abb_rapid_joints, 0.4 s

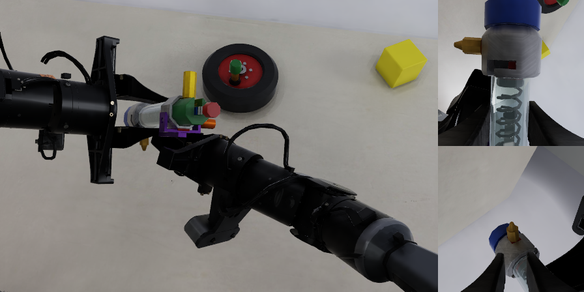R joints 41 90 -42 -46 -35 -94, 279 43 230, 45 84 -30, -44 50 74, 19. L joints -18 77 -54 -55 40 -68, 292 56 267, 39 -71 -59, 87 8 48, 30. Camera 10 -61 722, 48 7 -87, 14 -99 0
T_ROB_R: MoveAbsJ [40.6,90.1,-41.6,-46.4,-34.8,-94.4], vmax, fine, tool0;
T_ROB_R: g_MoveTo 18.8;
T_ROB_L: MoveAbsJ [-18.5,76.9,-54.1,-55.0,40.1,-68.3], vmax, fine, tool0;
T_ROB_L: g_MoveTo 30.0;

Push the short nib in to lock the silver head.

T_ROB_R: MoveAbsJ [41.4,90.7,-40.1,-48.3,-35.8,-94.4], vmax, fine, tool0;
T_ROB_R: g_MoveTo 19.0;
T_ROB_L: MoveAbsJ [-18.9,76.4,-53.8,-55.1,39.0,-68.2], vmax, fine, tool0;
T_ROB_L: g_MoveTo 0.0;
